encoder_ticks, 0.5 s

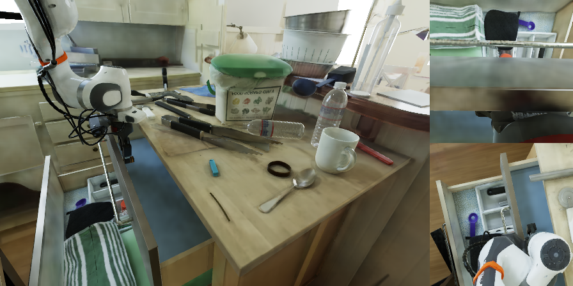R joints -7 30 13 -135 -20 161 39, 482 79 -149, -3 0 -100, 26 96 -1, 27. Camera 197 -636 312, 66 59 -48, 68 -73 4
1965,2384,2200,518,1820,3876,2488,27

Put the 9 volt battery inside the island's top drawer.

2003,2404,2162,525,1810,3914,2509,42
